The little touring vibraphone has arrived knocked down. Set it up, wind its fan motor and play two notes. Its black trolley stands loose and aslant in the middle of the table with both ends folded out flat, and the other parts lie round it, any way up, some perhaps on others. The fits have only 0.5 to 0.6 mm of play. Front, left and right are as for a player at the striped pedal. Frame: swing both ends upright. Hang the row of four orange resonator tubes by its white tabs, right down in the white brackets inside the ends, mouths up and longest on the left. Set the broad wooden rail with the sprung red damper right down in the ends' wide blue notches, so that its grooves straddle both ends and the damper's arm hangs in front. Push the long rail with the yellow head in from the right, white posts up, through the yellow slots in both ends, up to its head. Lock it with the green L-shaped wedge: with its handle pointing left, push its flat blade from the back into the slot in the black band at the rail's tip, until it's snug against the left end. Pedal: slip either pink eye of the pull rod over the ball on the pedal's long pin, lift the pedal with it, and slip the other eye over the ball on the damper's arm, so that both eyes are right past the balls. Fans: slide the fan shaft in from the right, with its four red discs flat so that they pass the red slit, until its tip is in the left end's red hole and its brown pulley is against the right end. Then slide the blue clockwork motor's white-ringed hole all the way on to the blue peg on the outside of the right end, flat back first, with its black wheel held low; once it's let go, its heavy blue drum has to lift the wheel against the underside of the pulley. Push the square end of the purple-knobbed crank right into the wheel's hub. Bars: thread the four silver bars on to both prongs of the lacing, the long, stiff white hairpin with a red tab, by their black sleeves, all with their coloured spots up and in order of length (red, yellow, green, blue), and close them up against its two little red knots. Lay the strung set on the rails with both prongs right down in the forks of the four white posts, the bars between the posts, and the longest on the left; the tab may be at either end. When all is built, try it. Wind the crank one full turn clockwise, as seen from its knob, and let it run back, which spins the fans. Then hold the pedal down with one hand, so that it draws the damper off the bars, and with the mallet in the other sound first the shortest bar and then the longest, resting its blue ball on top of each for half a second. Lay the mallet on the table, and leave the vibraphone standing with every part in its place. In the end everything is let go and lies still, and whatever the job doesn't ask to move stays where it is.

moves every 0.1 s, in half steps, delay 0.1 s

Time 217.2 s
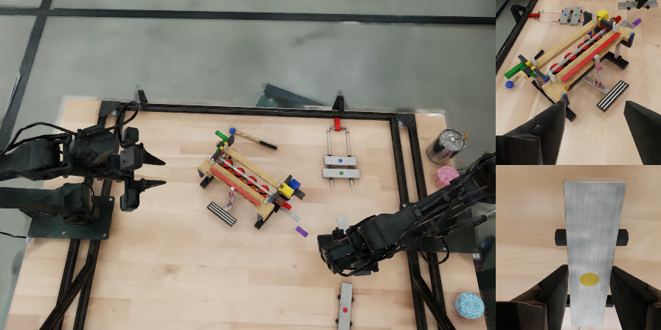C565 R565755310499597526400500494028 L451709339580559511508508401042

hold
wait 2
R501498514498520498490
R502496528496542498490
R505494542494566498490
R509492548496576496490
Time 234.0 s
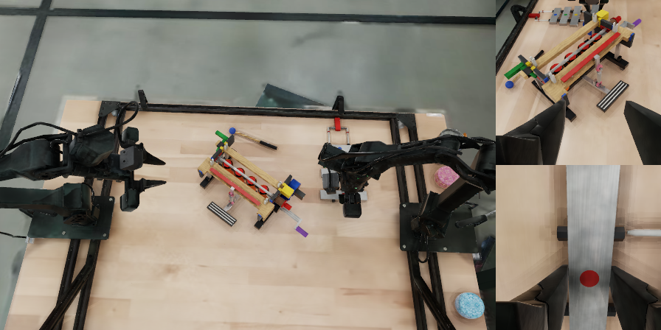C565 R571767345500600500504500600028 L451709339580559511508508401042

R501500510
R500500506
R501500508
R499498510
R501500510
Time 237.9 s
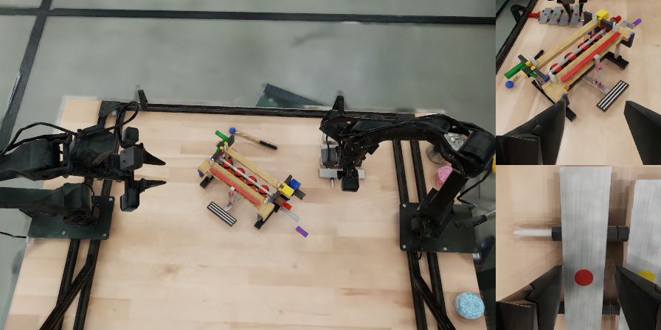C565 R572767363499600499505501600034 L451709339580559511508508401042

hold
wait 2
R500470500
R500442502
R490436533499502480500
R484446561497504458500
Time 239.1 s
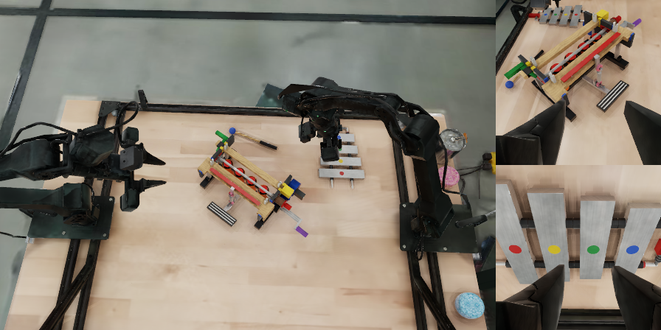C565 R566754382544590498505500600033 L451709339580559511508508401042

R497500508
hold
hold
hold
hold
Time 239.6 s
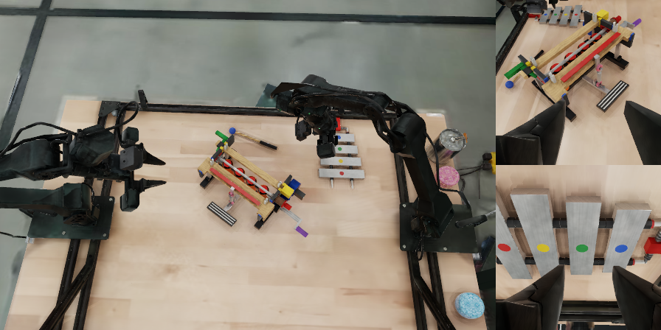C565 R566754384549587498505500600033 L451709339580559511508508401042

hold
R504508498
R508518496502500498500
R516532495
R520540499
R522536499
R518528501
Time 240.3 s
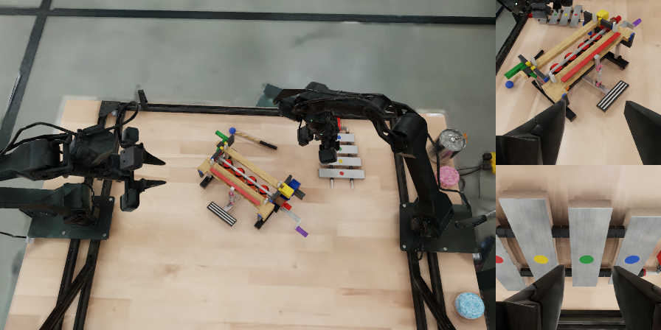C565 R569760383550587498505499600033 L451709339580559511508508401042

R514524499
R514522499
R512520499
R512520501
R506512502
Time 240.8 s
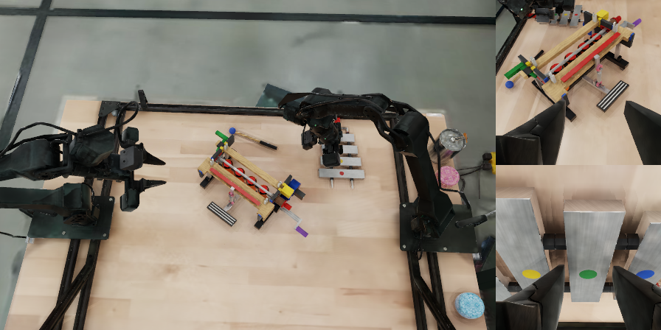C565 R572766383550587499505499600033 L451709339580559511508508401042

R504504500
hold
hold
R500500500500500500468
R500502498500500500468
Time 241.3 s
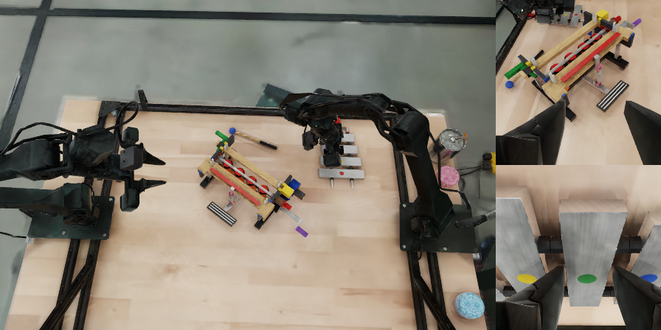C565 R573767383550587498505499600030 L451709339580559511508508401042

R500500502500500500474
R500500500500500500474
R500500500500500500474
R500472500
R502444500
R500432502
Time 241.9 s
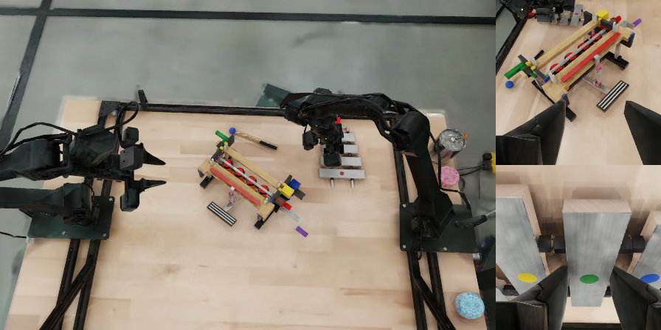C565 R573764383550587498505500600028 L451709339580559511508508401042

R500434500
R500462498
R500486498
hold
hold
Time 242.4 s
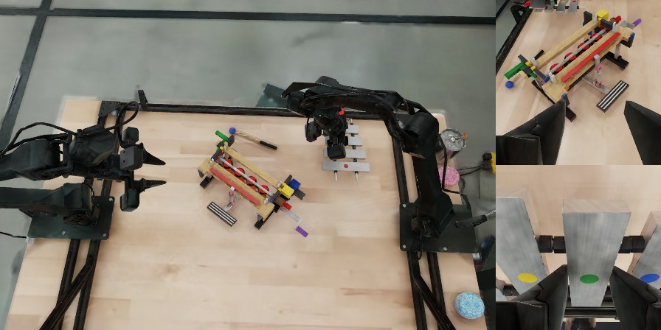C565 R573754383549587498505499600028 L451709339580559511508508401042

hold
R499502490500520504490 L521522509489502509500
R499506480500542506490 L543544517477504519500
R498504472503558508490 L557568539459504525500
R496504470503562510490 L562576554447502523500
R496500470503564510490 L550574567441500514500
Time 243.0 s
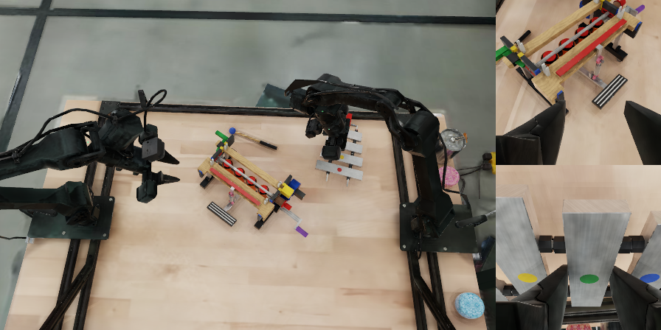C565 R573755379544589486533499594028 L460719345572569498508489401042

R496498472501566508490 L538568570442498506500
R492494476502564506490 L522552561454494499500
R491492479502564506490 L511538549464494496500
R487486481502566506490 L504518526482498497500
R485482485502566506490 L501504508494500498500
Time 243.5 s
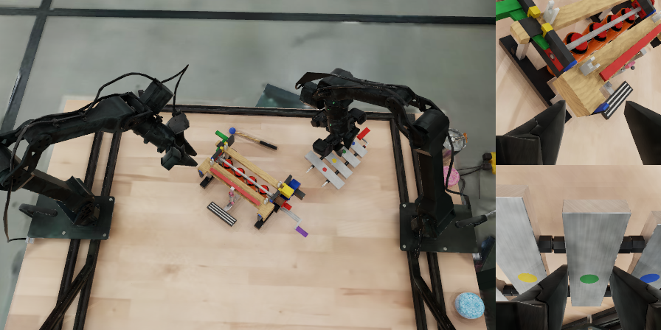C565 R571754374527591469578499562028 L467733359570566472512451414042

R479476487502566504490
R477472489502566504490
R469466490502564502490
R465462490500564502490
R451454493498566502490
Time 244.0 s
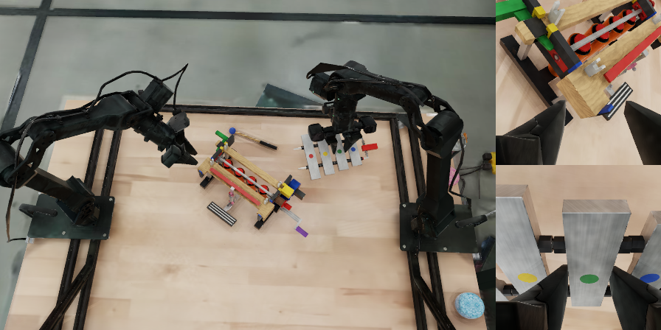C565 R566747371505592462599499510028 L467733360570565471512450414042

R443448492496566504490
R427442487496560504490
R415442483494556504490
R404446478492546504490
R402452472492538504490
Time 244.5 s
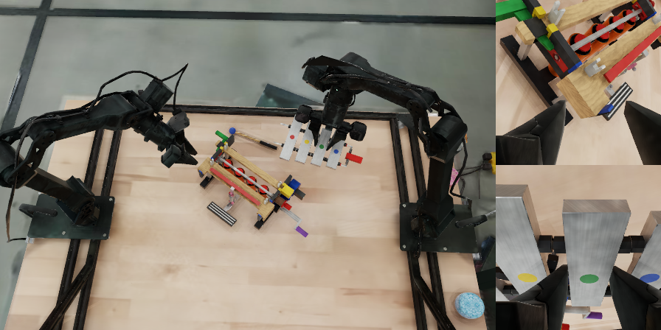C565 R549734368484591463591500459028 L467733360570565471512450414042

R402462464494528504490
R401468462494522506490
R403476454492516504490
R403480452492512504490
R405486450494510504490
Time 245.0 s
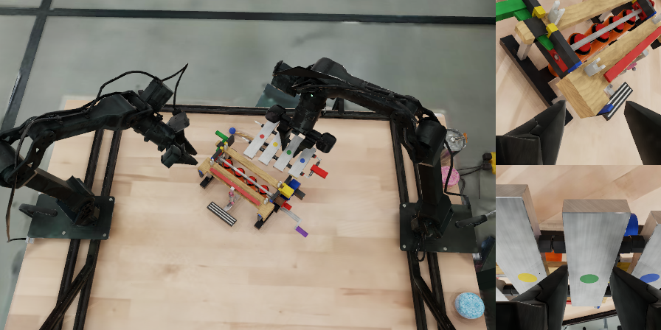C565 R525727359474589463581499441028 L467733360570565471512450414042

R406490446494508506490
R419500453496506504490
R431504460
R455520479
R472534496
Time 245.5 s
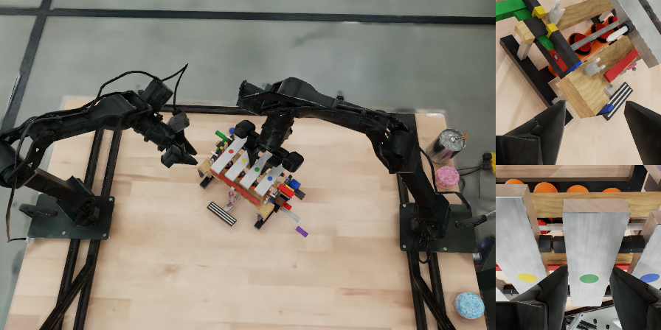C565 R505727348471588462578498437028 L467733360570565471512450414042

R486524501
R494508500
R498496500
hold
hold
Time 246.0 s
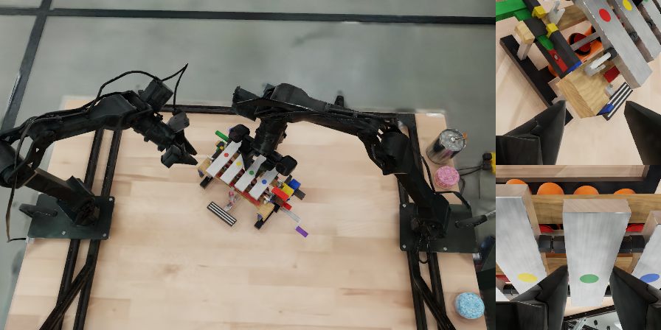C565 R502731348471588462578499437028 L467733360570565471512450414042

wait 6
R500502498498500504490
R500502496498500506490
hold
hold
hold
hold
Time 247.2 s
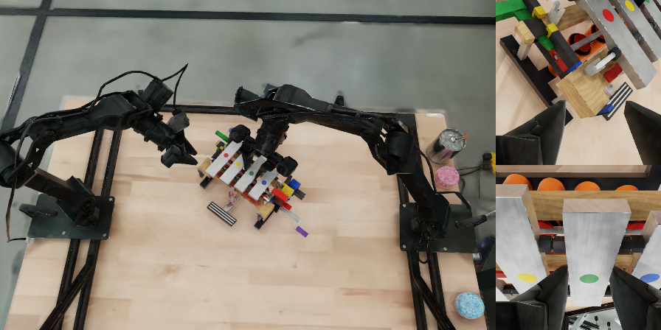C565 R502731347468586461578500437028 L467733360570565471512450414042

hold
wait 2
R500504500
R500508498
R500510500
R500508500
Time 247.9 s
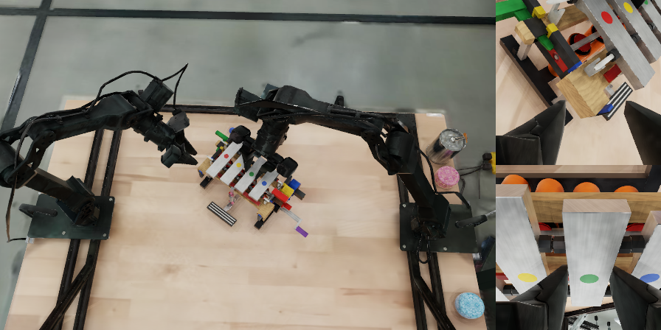C565 R502732347468586461578500437028 L467733360570565471512450414042

R500510500
R500512500
R500508500
R500508500
R500510502
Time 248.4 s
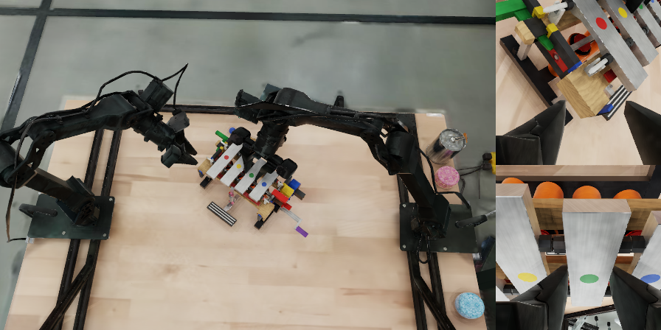C565 R502734347468586461578501437028 L467733360570565471512450414042

R500512500
R500510500
R500506500
hold
hold
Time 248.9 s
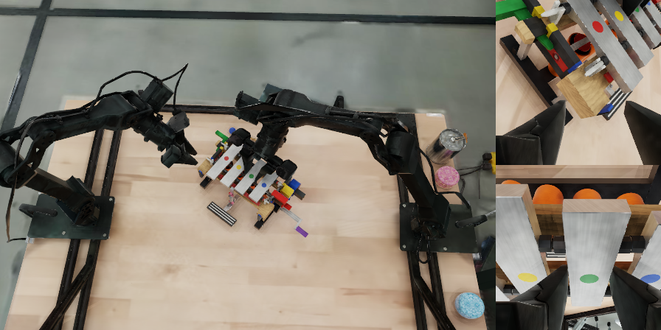C565 R502735347468586461578501437028 L467733360570565471512450414042

hold
L513492509514512495460
L525486516527524490460
L538478524541540485471
L542478525545548483491
L539488518539556480500
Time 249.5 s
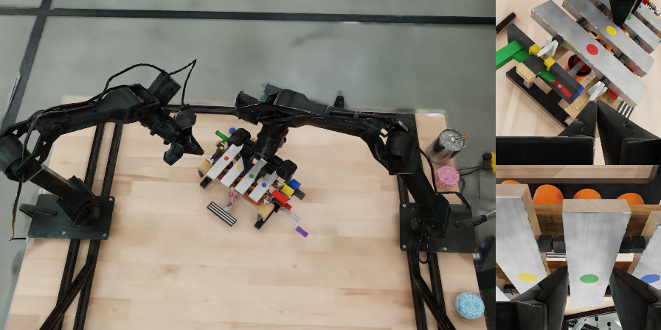C565 R502735347468586461578501437028 L472730363570565470491467406000

L533500508531562478500
L526506502523558477500
L524506504518552475500
L520512503511536479500
L518516501507526484500
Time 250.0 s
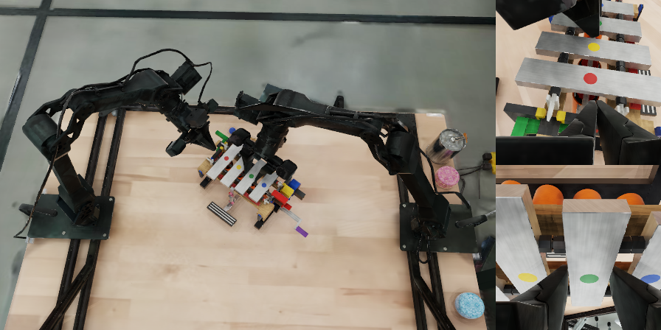C565 R502735347468586461578501437028 L479731365564560452444494417000

L516524497503512492500
L514530493
L508520494
L502508498
hold
